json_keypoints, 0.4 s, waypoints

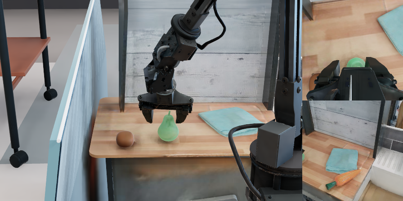R 250 150 51, 54 -8 -84, -16 -99 -1, 45. Camera -548 205 403, 93 -3 -37, -4 -100 0
{"arm": {"points": [185.8, 159.9, 152.0, 255.3, 181.8, 51.3, 244.8, 118.1, 50.9]}}

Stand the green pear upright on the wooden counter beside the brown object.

{"arm": {"points": [187.5, 158.2, 129.2, 255.8, 177.4, 27.2, 243.9, 114.0, 27.7]}}
